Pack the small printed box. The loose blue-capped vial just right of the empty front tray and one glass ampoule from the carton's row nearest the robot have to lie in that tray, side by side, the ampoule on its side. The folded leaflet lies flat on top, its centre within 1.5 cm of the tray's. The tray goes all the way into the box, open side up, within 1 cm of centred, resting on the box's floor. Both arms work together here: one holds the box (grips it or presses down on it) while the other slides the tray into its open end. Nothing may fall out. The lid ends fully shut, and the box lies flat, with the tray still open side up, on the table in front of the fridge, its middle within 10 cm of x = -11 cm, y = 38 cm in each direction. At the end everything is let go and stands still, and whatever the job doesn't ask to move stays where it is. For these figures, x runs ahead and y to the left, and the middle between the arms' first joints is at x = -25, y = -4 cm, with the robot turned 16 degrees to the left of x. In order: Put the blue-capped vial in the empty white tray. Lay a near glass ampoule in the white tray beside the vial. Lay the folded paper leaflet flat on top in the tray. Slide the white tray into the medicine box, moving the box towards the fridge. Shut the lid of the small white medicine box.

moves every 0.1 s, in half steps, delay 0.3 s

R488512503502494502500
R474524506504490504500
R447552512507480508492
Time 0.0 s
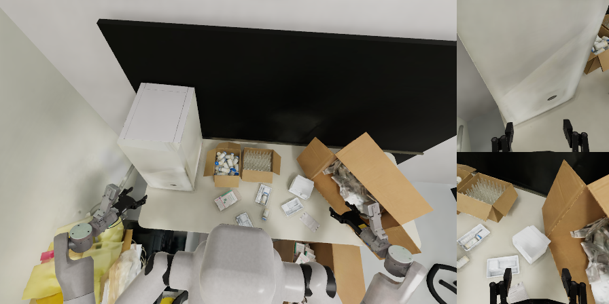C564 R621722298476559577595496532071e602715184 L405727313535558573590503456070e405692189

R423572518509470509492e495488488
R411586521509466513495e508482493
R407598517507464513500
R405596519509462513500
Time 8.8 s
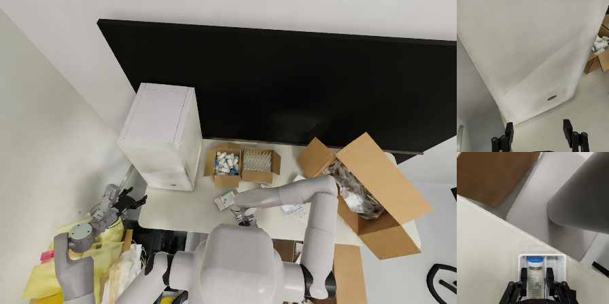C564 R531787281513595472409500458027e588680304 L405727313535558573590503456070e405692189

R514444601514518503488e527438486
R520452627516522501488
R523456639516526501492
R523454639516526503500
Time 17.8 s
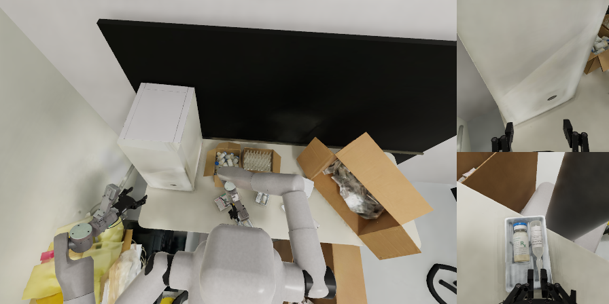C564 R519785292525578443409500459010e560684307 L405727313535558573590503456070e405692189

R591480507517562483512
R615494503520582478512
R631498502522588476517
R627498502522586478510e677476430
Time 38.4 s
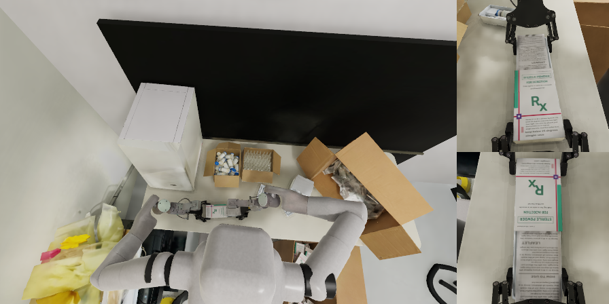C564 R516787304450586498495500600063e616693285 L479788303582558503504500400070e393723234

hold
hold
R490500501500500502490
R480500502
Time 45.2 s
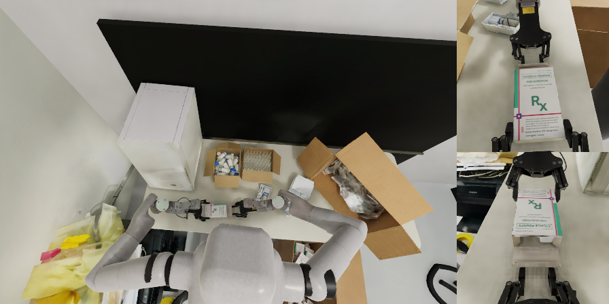C564 R509788304413549495494500600032e620708272 L479781303581558503504500400070e391720234

R494478500 L500496502
R490484497 L500496502
R486486503
R484492503
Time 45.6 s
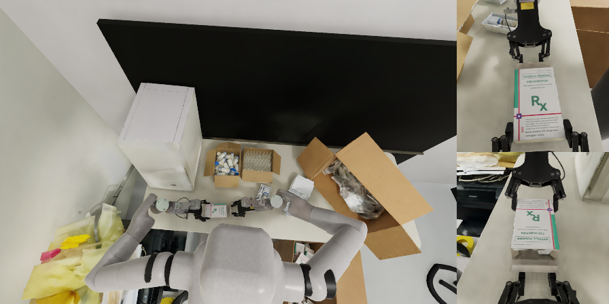C564 R507783304413549495494500600032e621708272 L479781303581558503504500400070e391720234

R484498503
R486502501
R490502503 Le494492506
R494502502 Le494492506
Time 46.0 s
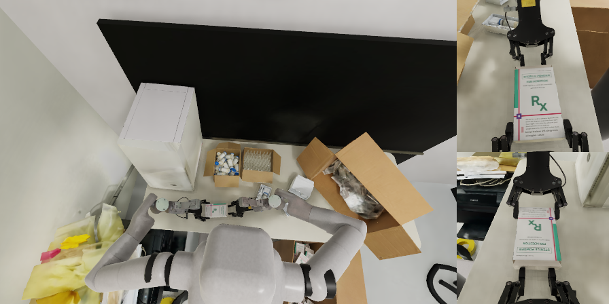C564 R504781304413549495494500600032e620708272 L479781303582558503504500400070e391719234

R496502500
L504498500
hold
hold
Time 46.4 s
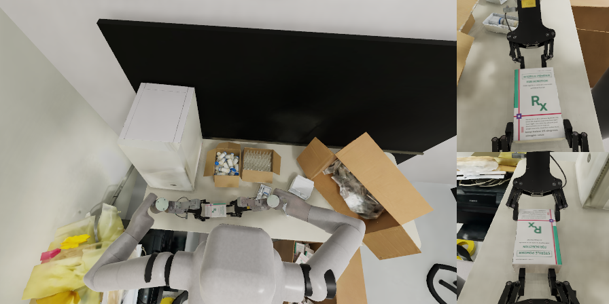C564 R503781304413550495494500600032e620708273 L478781303581558503504500400070e390718235

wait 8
R508494501 L486500499
R520490502 L468500501
R535486505 L422506506500494504490
R545484507 L387512511498490506490
R541484507 L366518508498490506490
R537488507 L362518509498490506490
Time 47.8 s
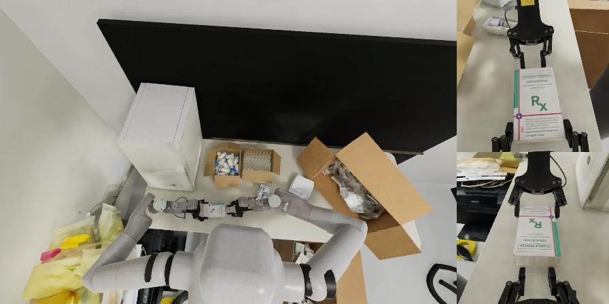C564 R506779303413549494494500600032e622706271 L472779304582556504504501400070e389715233

R520494504 L360516509496490506490
R508500505 L363514513498490506490e483454511
R502502502 L373516514498490506490e480452524
R502504502 L378520508497492508490
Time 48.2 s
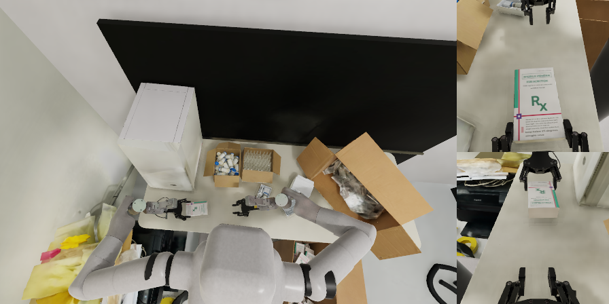C564 R512776304413549495494500600032e625703268 L446781305581558508510500400070e386707231

R502504502 L428526504498494506490
R502504502 L472530506e492484531
R502504502 L494520502500500502506e491476533
R502504502 L492514499
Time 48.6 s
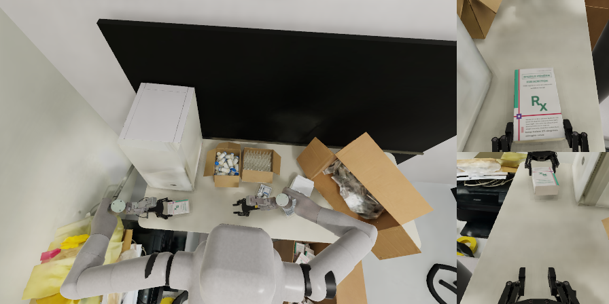C564 R512776304413549495494500600032e625703268 L425785307579560512515500401070e383702234

R502502502 L494506502498500502514
L494504504
L494502502e495482516
L494502502e495480514
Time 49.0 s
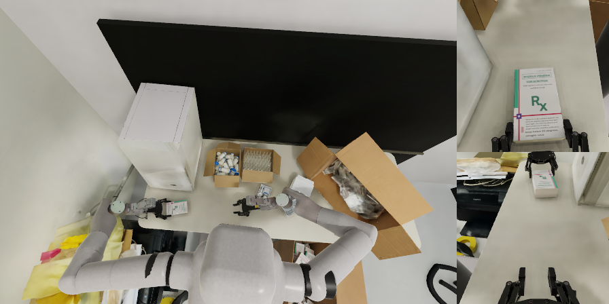C564 R512776304413549495494500600032e625703268 L426788307579560512515500401070e382700237

L492504499
L494502500
hold
hold
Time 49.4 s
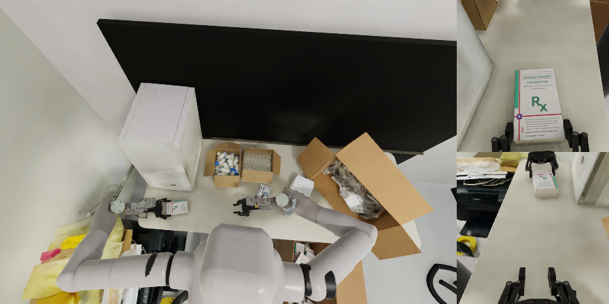C564 R512776304413549495494500600032e625703268 L425788307579560512515500401070e382698239

hold
hold
hold
hold
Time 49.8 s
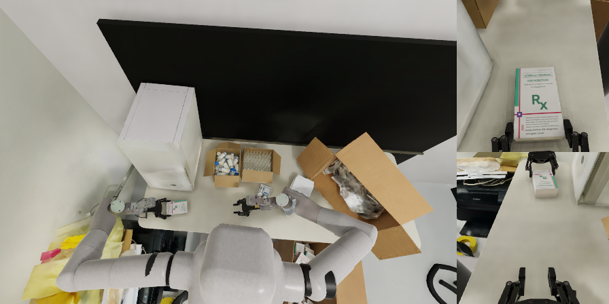C564 R513776304413550495494500600032e625703268 L425788307579561512515500401070e382698239

hold
L500498500500502500500
L500494500500506500500
L500488500
L500482502e493466517
L502478500e493458517
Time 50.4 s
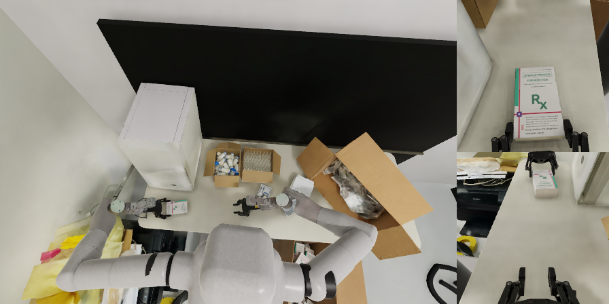C564 R513776304413550495494500600032e625703268 L425788307579561511514500401070e382697239

L500478494
L500480496
L502482498
L492482497
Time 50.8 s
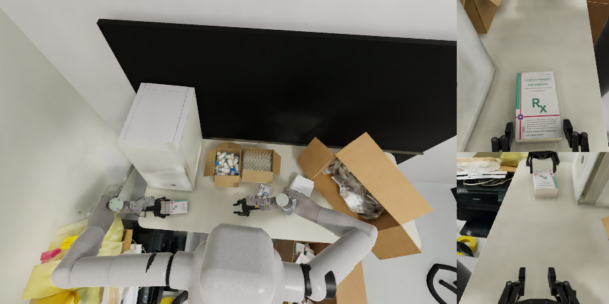C564 R513776304413550495494500600032e625703268 L425783307579561510513500401070e381693241

L482480495
L476480496e499490488
L474480496e499486492
L484490495
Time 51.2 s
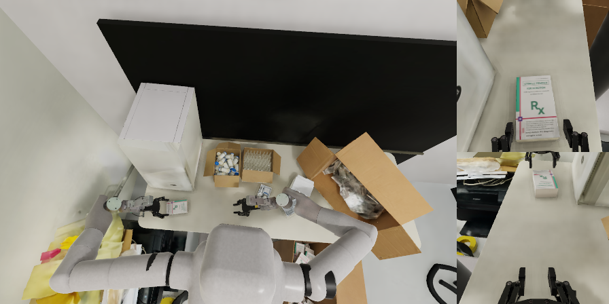C564 R513776304413550495494500600032e625703268 L424780307579561510512500401070e381692238

L494496498
hold
hold
hold
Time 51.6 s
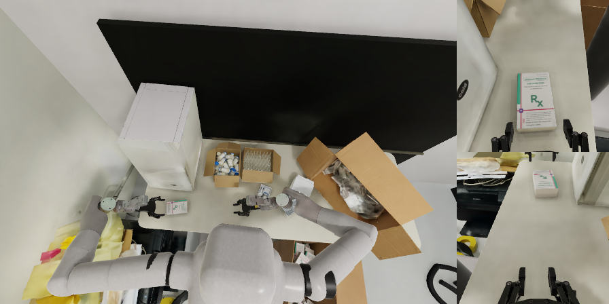C564 R513776304413550495494500600032e625703268 L420777306579561510513500401070e381691237

hold
hold
hold
hold
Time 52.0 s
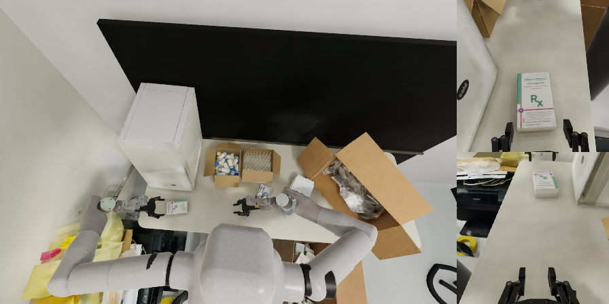C564 R513776304413550495494500600032e625703268 L420777306579561510513500401070e381691237

hold
hold
hold
hold
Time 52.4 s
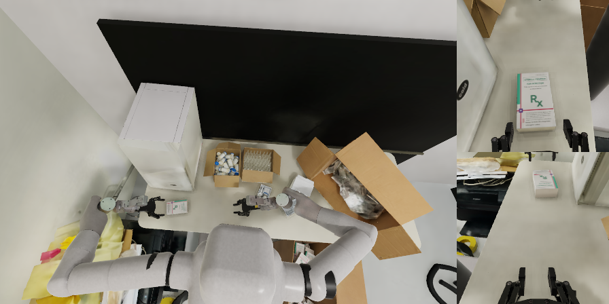C564 R513776304413550495494500600032e625703268 L420776306579561510513500401070e381691236

hold
hold
hold
hold
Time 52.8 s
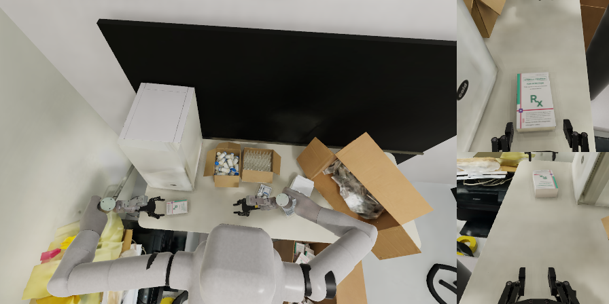C564 R513776304413550495494500600032e625703268 L420776306579561510513500401070e381691236

done
